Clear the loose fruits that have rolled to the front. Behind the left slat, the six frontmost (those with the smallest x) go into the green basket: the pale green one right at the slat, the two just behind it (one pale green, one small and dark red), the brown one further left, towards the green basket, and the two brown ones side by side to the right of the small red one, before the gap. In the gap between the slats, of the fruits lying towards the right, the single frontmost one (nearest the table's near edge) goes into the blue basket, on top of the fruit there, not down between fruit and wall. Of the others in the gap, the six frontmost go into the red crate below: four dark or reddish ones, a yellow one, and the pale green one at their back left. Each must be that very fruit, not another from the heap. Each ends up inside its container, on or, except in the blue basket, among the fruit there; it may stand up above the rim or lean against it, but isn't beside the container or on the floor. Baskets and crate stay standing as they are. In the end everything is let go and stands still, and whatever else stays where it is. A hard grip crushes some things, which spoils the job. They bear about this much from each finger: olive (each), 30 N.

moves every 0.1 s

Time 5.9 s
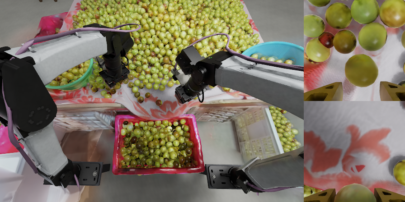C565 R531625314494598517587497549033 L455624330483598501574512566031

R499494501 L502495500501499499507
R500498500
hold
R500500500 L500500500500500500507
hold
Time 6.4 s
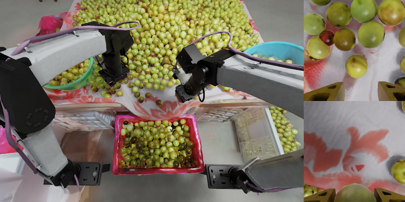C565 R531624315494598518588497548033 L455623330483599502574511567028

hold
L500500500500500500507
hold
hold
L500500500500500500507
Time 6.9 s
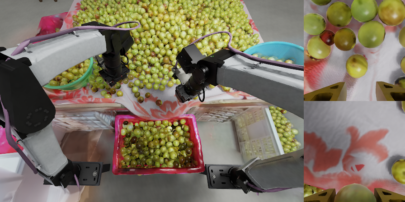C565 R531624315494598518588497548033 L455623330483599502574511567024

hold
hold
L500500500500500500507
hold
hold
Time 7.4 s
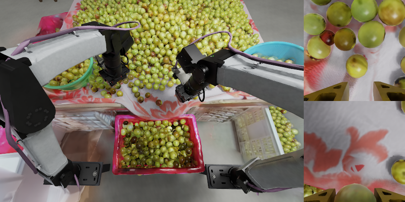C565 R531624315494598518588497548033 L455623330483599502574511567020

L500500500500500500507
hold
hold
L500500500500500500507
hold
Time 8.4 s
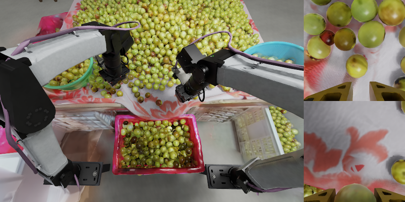C565 R531624315494598518588497548033 L455623330483599502574511567013

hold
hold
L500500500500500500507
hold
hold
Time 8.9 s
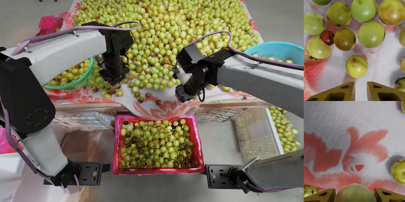C565 R531624315494598518588497548033 L455623330483599502574511567010

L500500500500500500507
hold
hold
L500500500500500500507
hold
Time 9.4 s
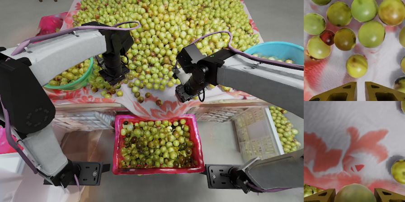C565 R531624315494598518588497548033 L455623330483599502574511567006

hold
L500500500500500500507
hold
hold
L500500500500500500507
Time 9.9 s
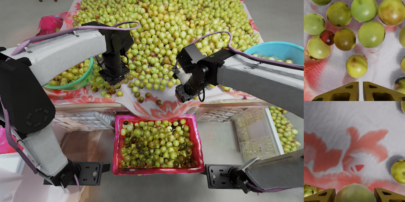C565 R531624315494598518588497548033 L455623330483599502574511567003

hold
hold
L500500500500500500507
hold
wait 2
L500500500500500500540
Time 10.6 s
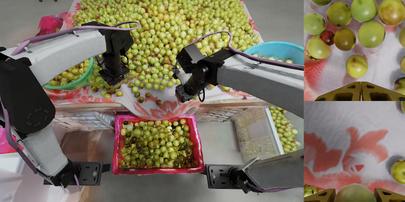C565 R531624315494598518588497548033 L455623330483599502574511567009

L500500500500500500540
L501504494499507500525
L502507489499514499500
L502519487497527498500
L501529490496539497500
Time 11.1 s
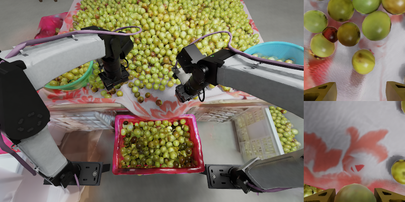C565 R531624315494598518588497548033 L454625326483599502582513556042

L500539498497537497500
L501544503498531496500
L502538507500520496500
L503532508500512496500
L502525507500507497500
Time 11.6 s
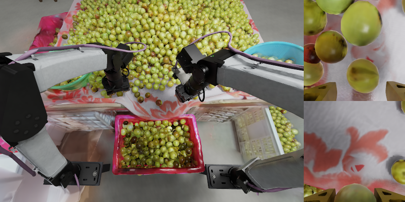C565 R531624315494598518588497548033 L455635326487599506595511530042

L500521503498504498500
L498520499497503499500
L497519497496502500500
L497520497495501500500
L496519496495501500500
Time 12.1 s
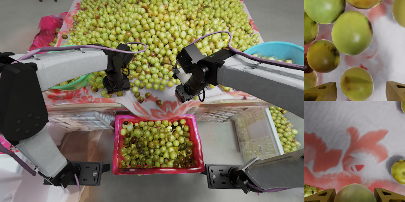C565 R531624315494598518588497548033 L455637327488599507596510528042

L497516496496501500495
L498509497498501500495
L501502500500500499494
L501499501500500499494
L500499500500500500494
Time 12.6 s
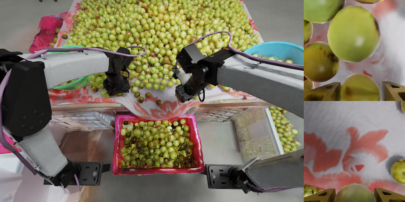C565 R531624315494598518588497548033 L455640326488599505596510527033

L500499500500500500494
L501491500500500500494
L501483499500500500495
L503465499500500500495
L505448500501500500507
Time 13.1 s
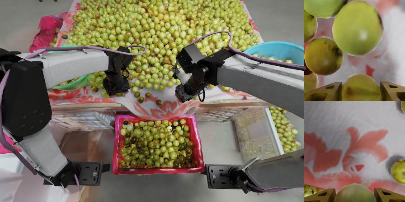C565 R531624315494598518588497548033 L455637326487599503596511526031

L505446501
L502450498
L499465494
L499477494
L500483495
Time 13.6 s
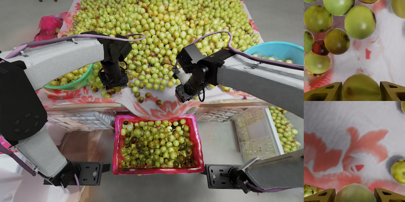C565 R531624315494598518588497548033 L455627326487599502596512526031

L501484498
L502484500503499499500
L503484501503499499500
L503485502503499499500
L503488502503499499500
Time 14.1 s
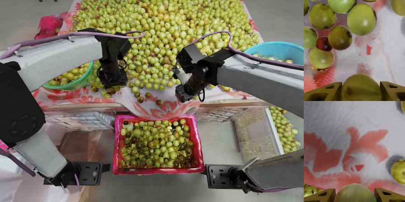C565 R531624315494598518588497548033 L455624326488599503596511527031

L502494500
hold
hold
L499502500
L499502500
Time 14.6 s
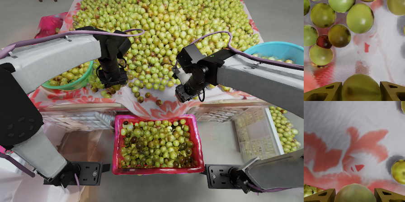C565 R531624315494598518588497548033 L455623326488599504596510528031

L499502500
L499502500
L499502500
L499502500
L499502500
L499502500
R507498502 L495497502
R514495504 L491491504
R535490511502501501500 L475480510501500499500
R552484516503501502500 L461469516502500499500
R568478520504501503500 L442463524504499497500
R573478518504500504500 L433462527505500497500
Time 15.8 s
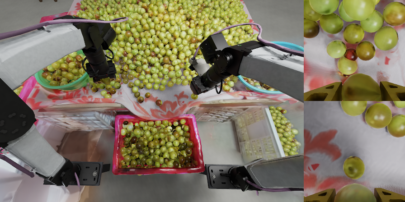C565 R550620322495597522591496540033 L442616331489599506594509532031

R573480517504498504500 L429470527505502496500
R570481519505497505500 L430479527505503496500
R569479522507496506500 L432492527505505495500
R568481523507496506500 L434501530505505495500
R568488523506496506500 L446516529504506495500
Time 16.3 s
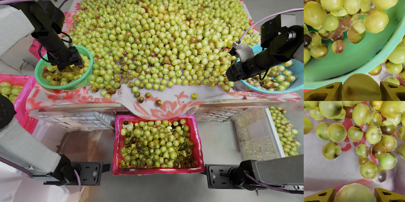C565 R583611333494595532595495532033 L411609341491599512592504538031

R567497523504496507500 L457529528503506496500
R567503522503496507500 L476533521502507497500
R566505523504496507500 L488529517502507497500
R557511520504495506500 L498520512502506497514
R547517517503495506500 L500515509501504497508
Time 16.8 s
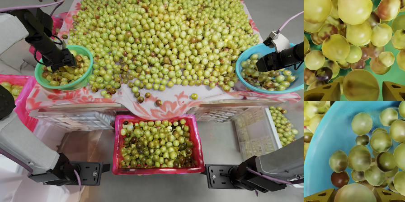C565 R615611343492592538596497528033 L401616346492599515594502535039

R526521510501494506500 L502506506500503497500
R511522506500494506500 L502499503499503497500
R499515502500495505514 L510492499499503498500
R496507502501496504510 L517485497499504499500
R497495500502497504505 L537489488497508503500
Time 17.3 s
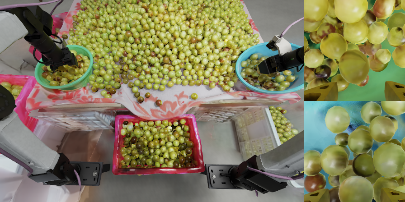C565 R621616345489592537595499531044 L403614345493599514594502533040

R498487498502497504500 L557491482496513506500
R486479492500498503500 L569497476495517510500
R473474486498498503500 L570506472494519513500
R446480477494499502500 L564517471493518515500
R424485472491500500500 L559524472493517516500
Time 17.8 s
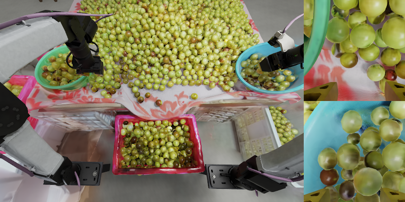C565 R614610342489593536595499533043 L433616336483598510598517505040

R409498468487501499500 L550529476494514514500
R410508468484503497500 L543535480495511513500
R418518468482506496500 L526536486495505510500
R423523467480508495500 L515533492496501507500
R426526466481509494500 L504522498499498504500
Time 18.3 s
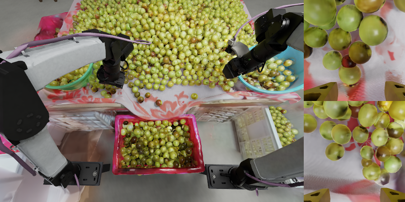C565 R576613333492598518593500537043 L450625328472596508595529489040

R427528466482509494500 L499514501500498502500
R433534467483509494500 L497511501
R438539469484509495500 L497509500
R458539474486509496500 L497509500
R474534478489509496500 L497509499
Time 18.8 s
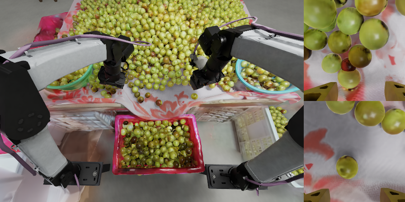C565 R547623324498600503594501535043 L450626329472595509595529490040

R490522485493507497500 L498508499
R500514491496506498500 L499507499
R503511493497504498500 L499505499
R503511493496502499500 L499502500
R503510492496501499500
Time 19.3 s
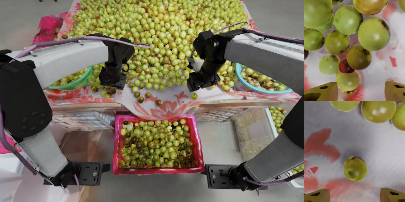C565 R546625323499600502595501530043 L449628328471595508595530490040

R502510492496501499500
R502509493497501499500
R501506496
R501503498
hold
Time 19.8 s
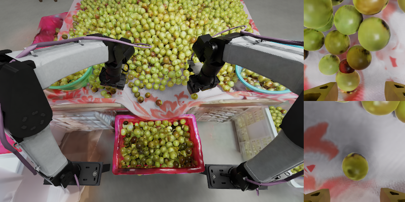C565 R546627321500600499596501529043 L449628328471595508595530490040

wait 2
R500508500 L497509502
R500515500 L494519503
R500527500 L491527504
R500534502 L489531504
R499531503 L492527505
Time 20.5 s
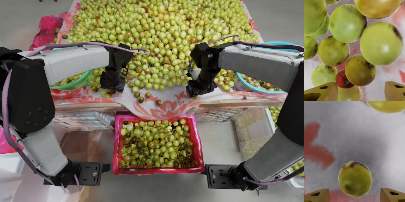C565 R547636320501600497596500529043 L447636328470595506595531491040

R498524506 L495523506
R498511508503500501500 L498514506
R498503508503500501500 L500507505
R498500506 L500502503
R499499503
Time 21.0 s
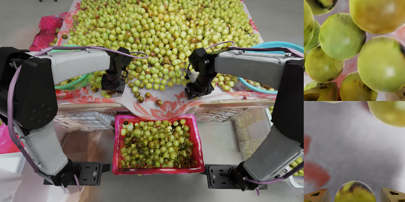C565 R547641321500600498596500529043 L446640330471595507595530491040

R499499503501499500495 L499501500500502500495
R500499502501500500495 L499501500500502500495
R499499501500500500494 L499500500500501500494
R500498501500500500494 L499499500500501500494
R500498501500500500494 L499499500500500500494
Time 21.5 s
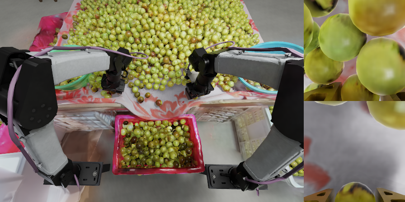C565 R547641321500600498596500529034 L446640330470595508595530490031

R500498501500500500494 L500499499500500500494
R499492501500499500494 L502491499500500500494
R499487501501499500494 L504483498500500500495
R500476501500500500495 L507466497500500500495
R501467499500500500495 L510449498500500500507
